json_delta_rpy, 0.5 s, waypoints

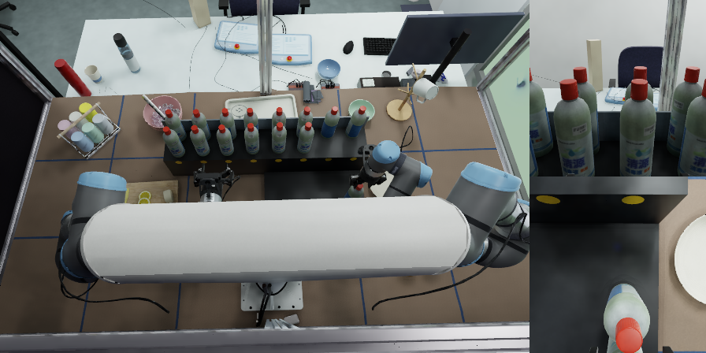R 321 -384 248, 0 0 -100, -1 -100 0, 57. L 394 206 340, 94 -1 -35, -1 -100 0, 87. Camera -149 16 1496, 39 0 -92, -3 -100 -1

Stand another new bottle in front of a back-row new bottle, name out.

{"right": {"position": {"x": 8.5, "y": 0.3, "z": -37.1}, "rotation": {"roll": 0.0, "pitch": 0.0, "yaw": -0.1}, "grip": 0.66}, "left": {"position": {"x": -0.3, "y": -0.3, "z": 0.0}}}
